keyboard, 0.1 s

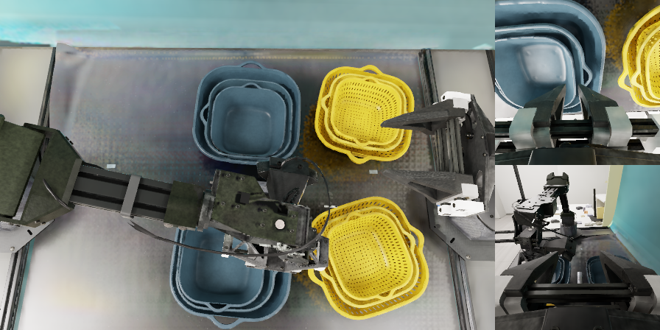R 198 410 151, -100 4 9, 9 0 100, 61. L 50 597 27, -6 99 -8, 99 5 -14, 17. Camera 716, 3 96 29, 100 -3 0

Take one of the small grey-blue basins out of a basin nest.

L> f2 s2 q1 x1
